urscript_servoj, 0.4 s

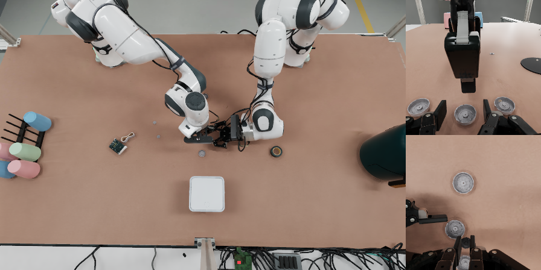R joints 35 46 13 -84 -10 131 51, 492 -1 54, -2 2 -100, 1 -100 -2, 16. L joints -59 53 32 -110 -123 102 147, 497 36 36, -2 -94 -35, -100 2 0, 56. Camera 855 22 1061, -33 -1 -94, -1 100 -1
servoj([0.6149, 0.8083, 0.2246, -1.4713, -0.1662, 2.2800, 0.8888]) # right
rq_move(209) # right
servoj([-1.0375, 0.9210, 0.5608, -1.9113, -2.1387, 1.7727, 2.5585]) # left
rq_move(95) # left

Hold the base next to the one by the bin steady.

servoj([0.6174, 0.8221, 0.2231, -1.4340, -0.1944, 2.2421, 0.9204]) # right
rq_move(254) # right
servoj([-1.0483, 0.9293, 0.5710, -1.9086, -2.1506, 1.7668, 2.5522]) # left
rq_move(94) # left
